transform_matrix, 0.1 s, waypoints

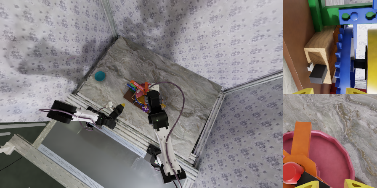R 348 -22 264, 62 35 -70, 51 -86 2, 19. L 189 132 77, 96 -16 -24, 22 -13 97, 24. Camera 168 -44 942, 20 11 -97, 50 -87 0
right matrix: 0.596 0.512 0.619 0.348 0.375 -0.859 0.348 -0.022 0.710 0.024 -0.704 0.264; gripper: 0.019
left matrix: 0.191 0.221 0.956 0.189 0.978 -0.129 -0.165 0.132 0.087 0.967 -0.241 0.077; gripper: 0.024

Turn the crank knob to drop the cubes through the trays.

right matrix: 0.605 0.528 0.596 0.321 0.376 -0.849 0.371 -0.012 0.702 0.000 -0.712 0.264; gripper: 0.017
left matrix: 0.186 0.217 0.958 0.189 0.979 -0.119 -0.163 0.132 0.079 0.969 -0.235 0.077; gripper: 0.023
